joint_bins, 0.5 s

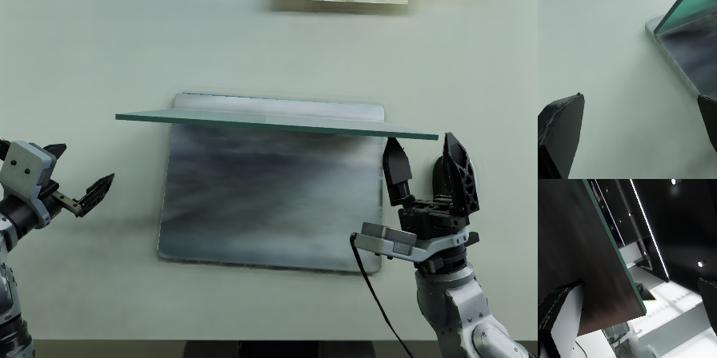R joints 3 -58 25 -49 -28 28 -32, 278 -143 251, 91 24 33, -22 -39 89, 80. L joints -5 49 28 -10 -16 45 -56, 294 269 95, 71 -42 -57, -50 -87 3, 79. Camera 144 10 702, 21 0 -98, 1 -100 0

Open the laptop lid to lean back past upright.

97 143 122 143 132 136 157 254 128 128 128 128 128 128 128 255
